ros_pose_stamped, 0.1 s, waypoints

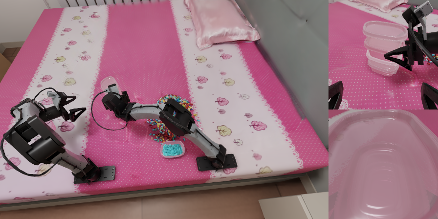R 395 208 196, 87 33 -36, 36 -93 0, 90. L 307 363 266, 61 -72 -34, -76 -64 0, 97. Camera -183 -38 919, 53 -3 -85, -9 -100 -2
right_pose: {position: {x: 0.3947, y: 0.2077, z: 0.1956}, orientation: {x: -0.812, y: -0.149, z: -0.555, w: 0.103}}
right_gripper: {position: 0.0902}
left_pose: {position: {x: 0.3074, y: 0.3632, z: 0.2658}, orientation: {x: 0.743, y: -0.346, z: 0.520, w: 0.241}}
left_gripper: {position: 0.0970}

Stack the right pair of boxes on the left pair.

right_pose: {position: {x: 0.3953, y: 0.2083, z: 0.1959}, orientation: {x: -0.811, y: -0.149, z: -0.556, w: 0.103}}
right_gripper: {position: 0.0982}
left_pose: {position: {x: 0.3067, y: 0.3628, z: 0.2653}, orientation: {x: 0.745, y: -0.344, z: 0.518, w: 0.241}}
left_gripper: {position: 0.0978}
